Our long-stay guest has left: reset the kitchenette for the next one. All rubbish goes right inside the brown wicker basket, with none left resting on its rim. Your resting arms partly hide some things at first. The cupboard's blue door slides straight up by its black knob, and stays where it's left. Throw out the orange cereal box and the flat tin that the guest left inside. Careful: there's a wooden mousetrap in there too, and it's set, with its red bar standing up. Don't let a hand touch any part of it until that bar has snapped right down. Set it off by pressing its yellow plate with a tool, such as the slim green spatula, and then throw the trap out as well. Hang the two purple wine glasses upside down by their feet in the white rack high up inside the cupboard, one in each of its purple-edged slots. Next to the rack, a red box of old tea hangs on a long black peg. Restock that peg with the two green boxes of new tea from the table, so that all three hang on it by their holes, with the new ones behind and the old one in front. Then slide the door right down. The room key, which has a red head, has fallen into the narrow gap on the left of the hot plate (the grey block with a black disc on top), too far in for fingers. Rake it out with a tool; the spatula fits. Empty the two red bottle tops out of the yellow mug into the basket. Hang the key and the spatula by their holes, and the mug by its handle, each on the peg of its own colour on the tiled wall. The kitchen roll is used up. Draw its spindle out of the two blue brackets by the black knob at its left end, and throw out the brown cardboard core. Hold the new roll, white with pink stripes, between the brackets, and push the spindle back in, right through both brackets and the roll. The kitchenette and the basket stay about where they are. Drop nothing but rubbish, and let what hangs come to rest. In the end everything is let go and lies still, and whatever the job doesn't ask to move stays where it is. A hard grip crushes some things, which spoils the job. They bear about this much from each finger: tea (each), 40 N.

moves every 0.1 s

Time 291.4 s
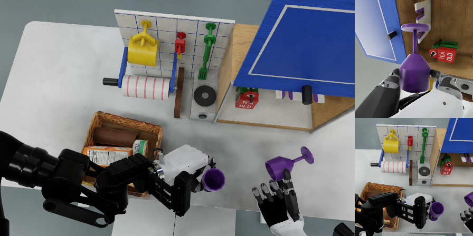C571 R557652272488456589497590544047e591623160 L519668265565563458554500584006e415611274

R502497507506502483490
R501497507506502483490
R501498507505502482490
R501497507506502482490
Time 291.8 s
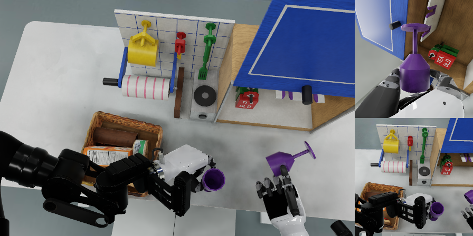C571 R557651275477454586521584550047e590628162 L519668265565563458554500584006e415611274

R501497508506502482490
R501498508505502482490
R500497509505502482490
R501497509505502482490
